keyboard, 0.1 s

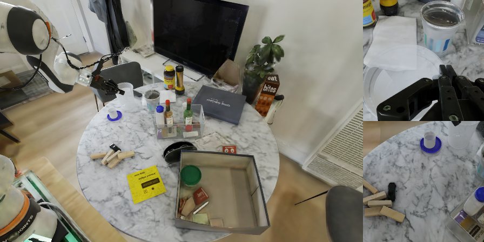R -327 591 824, 82 57 11, 15 -1 -99, 5. Camera 736, 1 70 71, 100 -1 0

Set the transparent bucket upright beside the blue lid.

> x5
